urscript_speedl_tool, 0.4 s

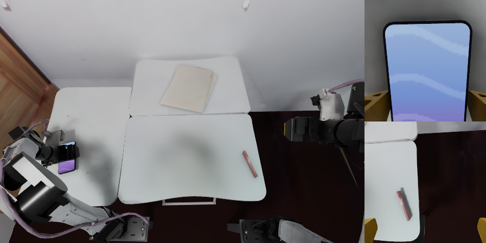R 358 498 236, 2 88 48, 100 -1 -2, 94. L -501 773 243, -2 98 21, 96 -4 26, 71. Camera 802, -1 88 47, 100 1 0

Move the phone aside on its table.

speedl(in_tool([0.000, 0.000, 0.000, 0.00, 0.00, 0.00]), a=5) # right
rq_move(0) # right
speedl(in_tool([-0.121, -0.029, -0.033, 0.00, -0.02, 0.00]), a=5) # left
rq_move(177) # left
